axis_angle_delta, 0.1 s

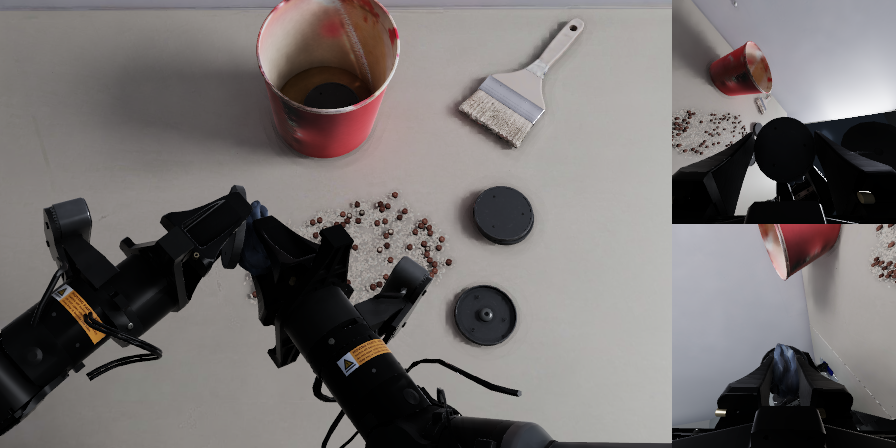R 238 58 256, 82 56 -14, -37 32 -87, 26. L 251 95 264, 72 -66 -21, -4 -34 94, 73. Camera -2 -8 850, 40 1 -92, 0 -100 -1

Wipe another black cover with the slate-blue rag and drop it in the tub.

right position: -3.0 -1.3 0.6; rotation: -0.11 -0.37 0.92 1.0; gripper: 0.0
left position: 0.2 0.2 -0.1; rotation: 0.88 0.43 0.20 0.7; gripper: 3.3
